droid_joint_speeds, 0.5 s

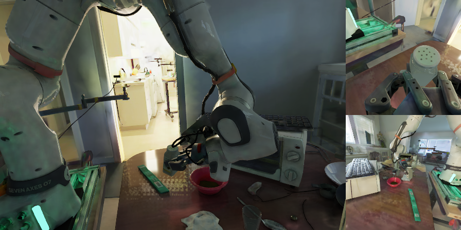R joints -6 36 -3 -119 34 93 11, 350 88 159, -64 65 -40, 71 71 3, 43. Camera 242 -486 493, 21 94 -28, 97 -24 -8

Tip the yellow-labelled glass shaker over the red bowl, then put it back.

[-0.26, 0.17, 0.08, 0.16, 0.77, -0.34, 0.25, 0.96]
